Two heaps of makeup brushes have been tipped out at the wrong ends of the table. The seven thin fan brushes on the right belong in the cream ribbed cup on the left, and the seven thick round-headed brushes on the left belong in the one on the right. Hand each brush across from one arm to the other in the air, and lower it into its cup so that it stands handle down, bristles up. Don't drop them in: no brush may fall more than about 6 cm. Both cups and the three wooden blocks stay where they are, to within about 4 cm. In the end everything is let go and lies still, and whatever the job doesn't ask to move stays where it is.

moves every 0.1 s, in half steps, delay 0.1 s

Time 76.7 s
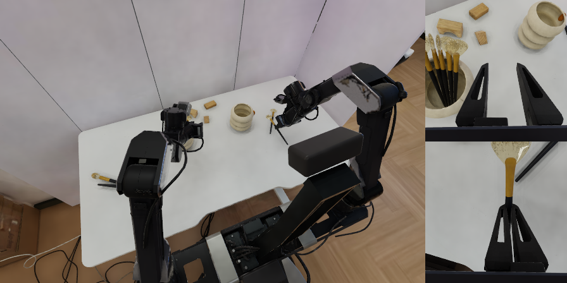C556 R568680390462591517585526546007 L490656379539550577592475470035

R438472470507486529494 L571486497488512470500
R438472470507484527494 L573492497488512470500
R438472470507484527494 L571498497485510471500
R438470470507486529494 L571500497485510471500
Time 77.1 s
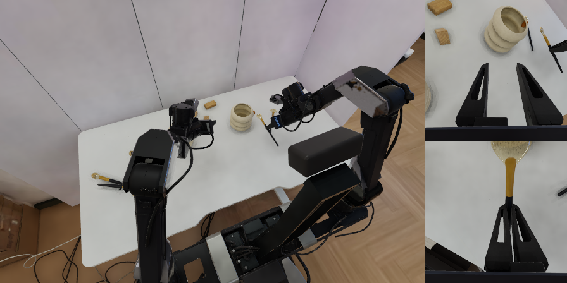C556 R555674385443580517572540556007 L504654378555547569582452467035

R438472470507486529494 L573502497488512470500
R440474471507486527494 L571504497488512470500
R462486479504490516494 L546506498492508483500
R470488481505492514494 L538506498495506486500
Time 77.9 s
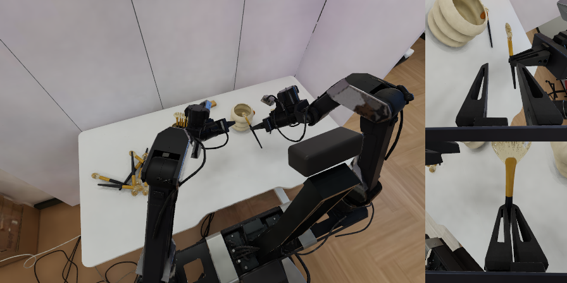C556 R538665378421560513551553568007 L521656377574536557560427469035

R488500490501496504494 L516498500499502496500
R486500490499496504494 L519496499500502494500
R484498489498496506494 L521498500498504493500
R486498492500496506494 L519504497498504493500
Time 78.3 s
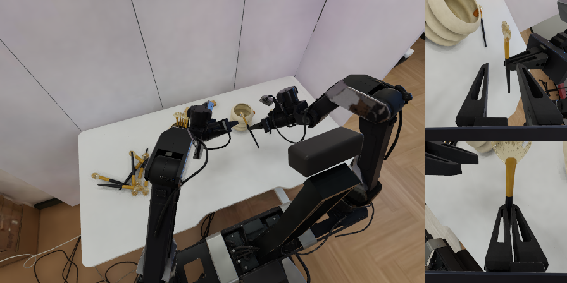C556 R536664377418557511547555569007 L524656377576534555557424469035

R488498492501496504494 L519502499498502493500
R488500490501496504494 L519500499498502493500
R490500493 L515500498
R495504495 L511500499
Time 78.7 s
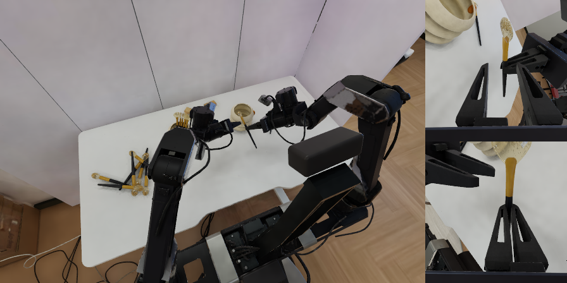C556 R534663376416553510544555571007 L526657377578532554554421470035

R499506496 L506496500
R499506498 L506496500
R499506498 L506496500
R499504498 L506496500
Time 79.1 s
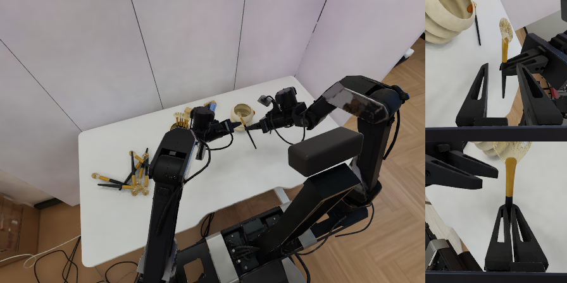C556 R534663375416554510544555571007 L526657377578532554554421469035

L504498499
hold
hold
hold
L512506510498500499488
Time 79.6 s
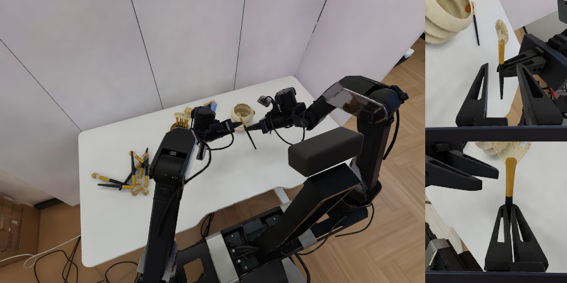C556 R533663375416554510544556571007 L527657377578532554553421469035

L526512520495500496489
L533518522495500496493
L533522524
L521514514499498502476
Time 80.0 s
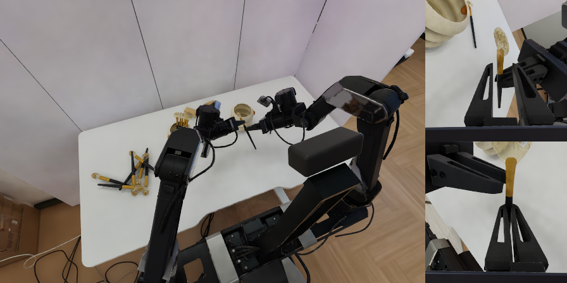C556 R533663375416554510544556571007 L532659381579531553552419471024

L507504506500500500476
L500502500500500500489
L498500501500498500494
L498500501500498500494
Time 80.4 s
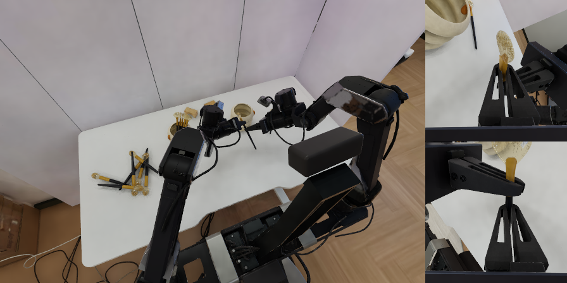C556 R533663375416554510544556571007 L534660381579532553552420471007

L498500501500500500494
R500498500499500502514
R500498500499500502514
R500500500500500500511
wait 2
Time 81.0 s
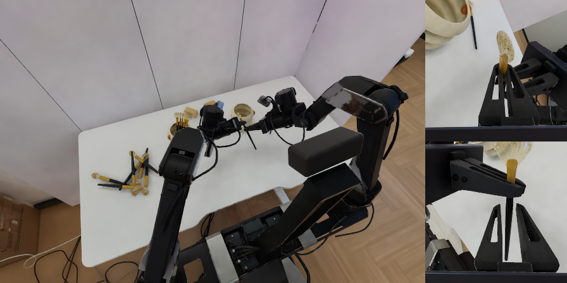C556 R533663375416553510544556571020 L534660381579532553552420471007

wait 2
R519488499 L497498497
R536478498 L495496496
R544476506499508498500 L476492497502496507494
R542484514500514494500 L459486499507494512494
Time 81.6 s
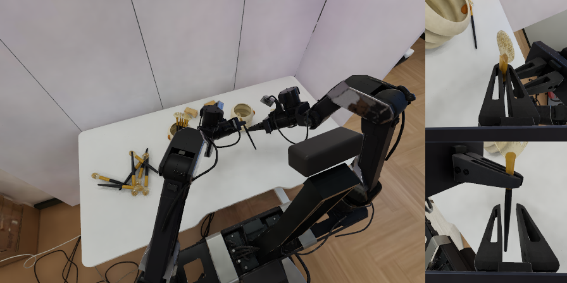C556 R538661375416554510545556570020 L533660381578533553553420471007

R539502525497522487500 L440478500512492516494
R540514534495528482500 L432478500513490520494
R537518539493530479500 L426478498513488522494
R532516542495530480500 L428476499513488520494
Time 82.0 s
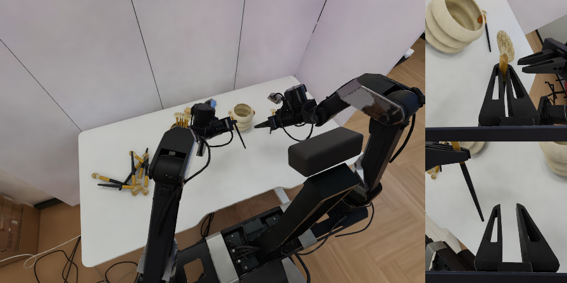C556 R546664380427565522563552558020 L521656381570537561565432467007

R530516542495530480500 L428476499513488520494
R532518540495530480500 L428480499513488522494
R532522540495530480500 L426478498513488522494
R532522540493530479500 L426476498513488520494
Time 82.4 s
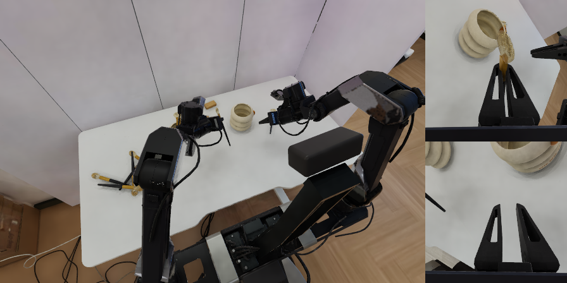C556 R552667388442575533580543542020 L507652381559541569577446466007

R531522540493530479500 L426478498513488520494
R532520542495532480500 L428480497513488520494
R532522540495530480500 L428480497511488520494
R531522540493530479500 L428478497513488520494
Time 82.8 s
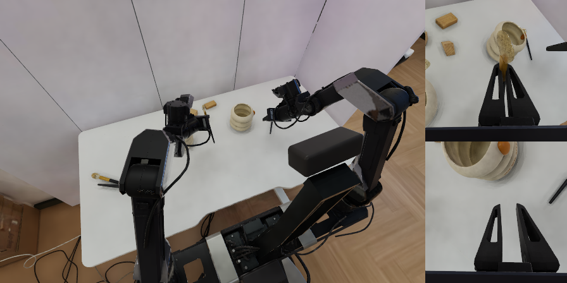C556 R558671395462583540592532521020 L494648381548542577586461467007

R532522540493530479500 L426476498513488522494
R530522542495530480500 L428478499513490522494
R532522540493530479500 L426478504515488521494
R529522537493528481500 L431484508513488520494
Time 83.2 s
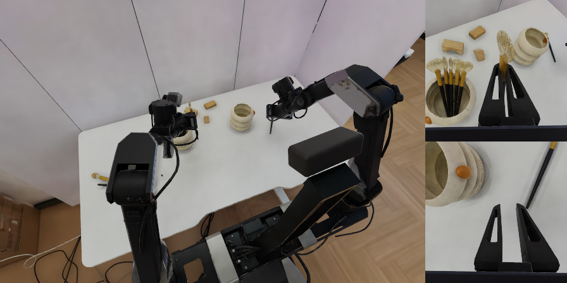C556 R565676402484589542598518499020 L480644381536540584593478470007

R520514526497518489500 L455492506509492513494
R516510523499516489500 L467494516508494510494
R521510522497518489500 L469496523507494512494
R516510523497516489500 L468496524507492512494
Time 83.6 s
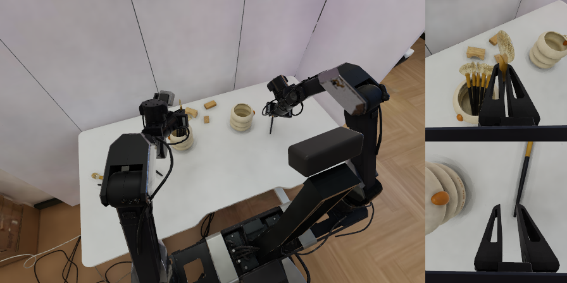C556 R568678407497591541599510486020 L473642384529538588596489473007

R516512519496512491500 L474500520506494510494
R509506513499506496500 L484502512503498505494
R509504511499506496500 L488500513503498503494
R510504509499508496500 L490500514503498503494
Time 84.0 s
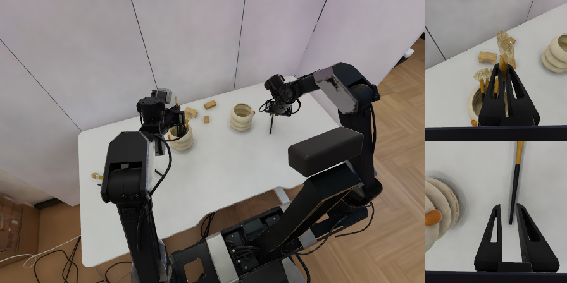C556 R570680409503592540598505481020 L470642386525537590597494475007

R509504511499508496500 L489502516503496505494
R512506510499508496500 L489502516503496505494
R511504511499508496500 L489502516
R509506511499508496500 L489502516503498505494
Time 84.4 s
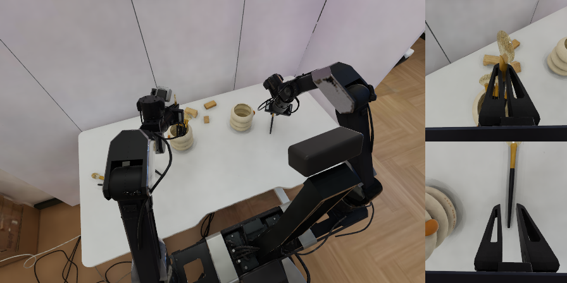C556 R572681411507592539597502476020 L469642389523535591597497477007

R506502508499506496500 L491502510
R505502504 L495502503
R503500503
hold
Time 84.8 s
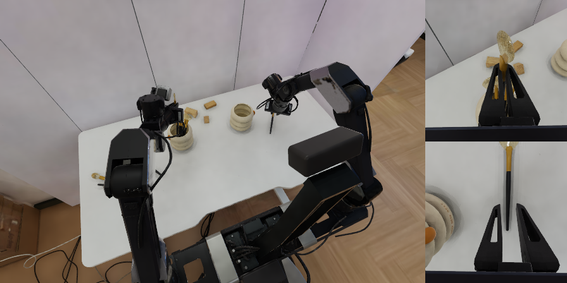C556 R572681411510592538596501474020 L468642390522535591597498477007

hold
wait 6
R501514498493500502500 L498518499498500499494
R501528496486500505500 L497536497
R502546492475500508500 L495562495492500500494
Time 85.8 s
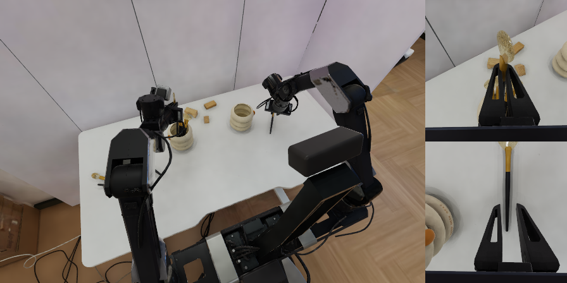C556 R573683411509593534596501473020 L467643391521534592597499478007

R502554492471500508500 L498578491489500501494
R503554497473500507500 L498576491490500499494
R503552497478498506500 L498574491492500500494
R500542500487498503500 L500566494492500500494
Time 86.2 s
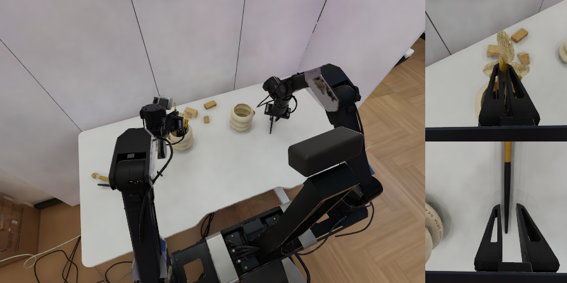C556 R573693410504599517596501473020 L466656390521539590598498478007

R501536502494500500500 L500560494492502500494
R499530502 L500550494494502500494
R499528502 L499542496
R498516501499498502480 L501526496496500499516
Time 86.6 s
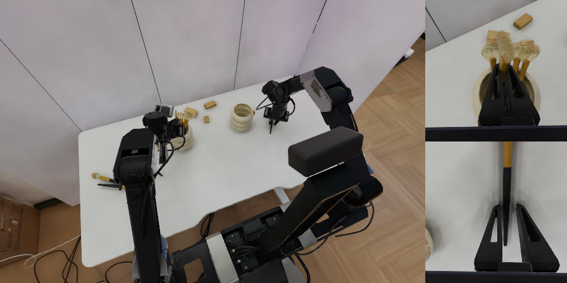C556 R574699411505599514596500473020 L466666389521542588598498478007

R498510499499498502480 L501514496496500499516
R499510496498500501492 L502504499498500499512
R497510495498500501494
R497510495498498501494
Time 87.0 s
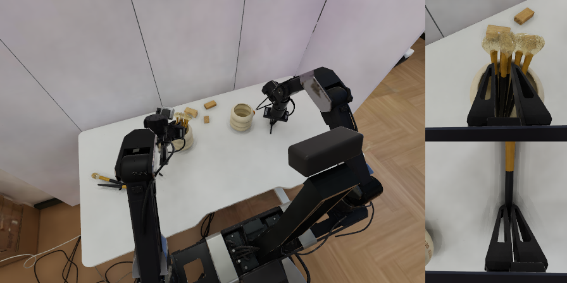C556 R574699411504599515596500473006 L466668389521543588598498478021

R497510495498498501494 L502502499
R499510496
R499496496 L501492490
R497484495 L499482481
R497464495 L496466470
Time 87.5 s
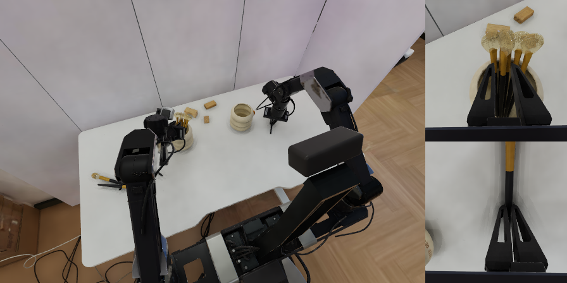C556 R574699411504599514596500473006 L466667387521544588598498478021

R498448499 L492458462
R494444507 L491462464
R494450507 L493470471
R495472503 L497484482
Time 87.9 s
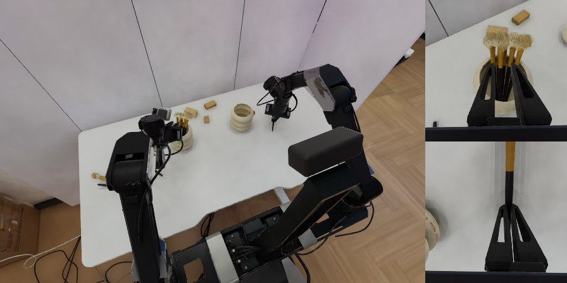C556 R574691410504599513596500473006 L465660381520543588598498479021

R496486501 L498496491
R498492501
R498494499
R498494499
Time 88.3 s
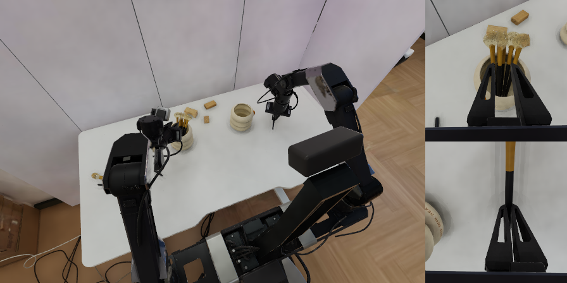C556 R574690411504599514596500473006 L464659380520543588598498478021

R498494501
R498494501
hold
hold
hold
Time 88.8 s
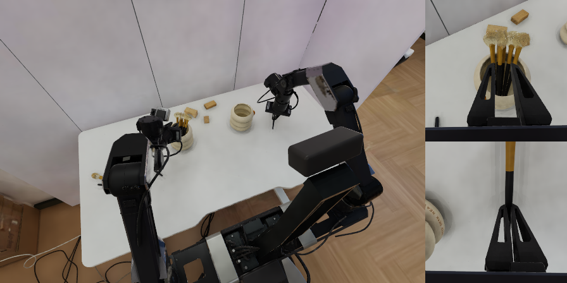C556 R574689411503599514596500473006 L464659380521543588598498478021

hold
hold
R486488490503494505495 L515498500498504493515
R475478478507486512495 L529496500493506488515
R462466467512480518495 L546496500489508480508
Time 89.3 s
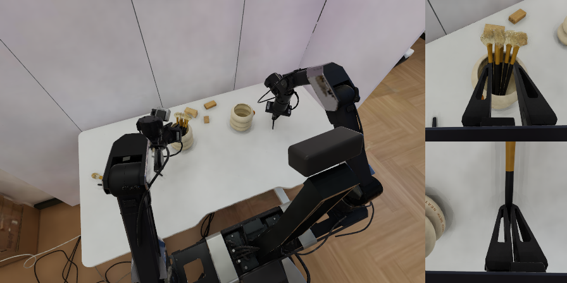C556 R572688409499599516597505477006 L466660379524545586597493477035

R457460461513476520495 L562488503488512476500
R454460456513474522495 L565486504488512476500
R454460456513474522495 L565486504488512476500
R455464454513474522495 L565486504489512474500
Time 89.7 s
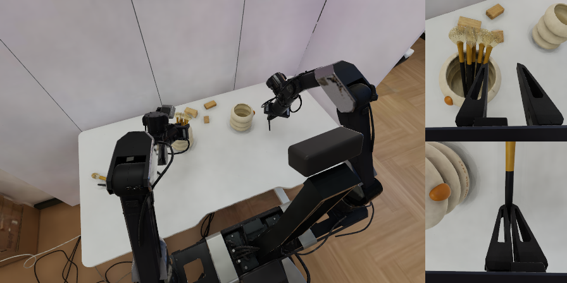C556 R563680402480595523598521496006 L477659379538548579592474472035

R453464454513474522495 L566490502489512474500
R453466454513474522495 L564492501488512476500
R453468454514472523495 L564496501486514475500
R453472454514472523495 L564494501487514473500
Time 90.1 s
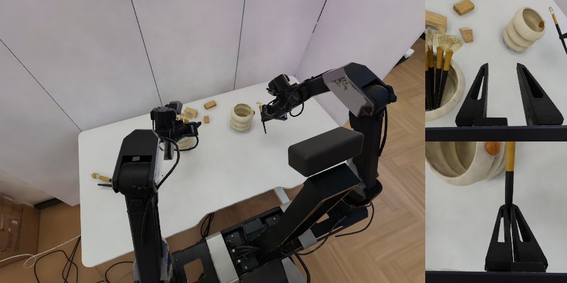C556 R553673394461588526592536517006 L489657379553546571583454468035

R451474451513472522495 L564494501487512473500
R451476451513472522495 L566496502486512475500
R451476451514472523495 L566496502486512475500
R451480451514472525495 L566494502486512475500
